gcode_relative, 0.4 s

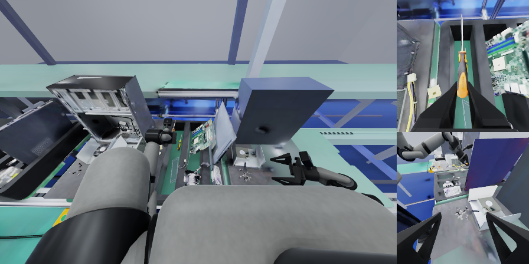R 291 -266 137, 32 88 -34, 94 -34 0, 90. L 519 238 76, 64 -3 -77, -5 -100 0, 22. Base. Camera 63 62 603, 70 1 -72, 1 -100 -1

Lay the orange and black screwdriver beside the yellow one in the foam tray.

T1 G91 G1 X0.0 Y0.0 Z0.0 A0.0 B0.0 C0.0 S89.4
T2 G91 G1 X5.6 Y1.5 Z-9.7 A0.1 B2.1 C0.6 S7.0
M100 (base) 0.0 0.0 0.1
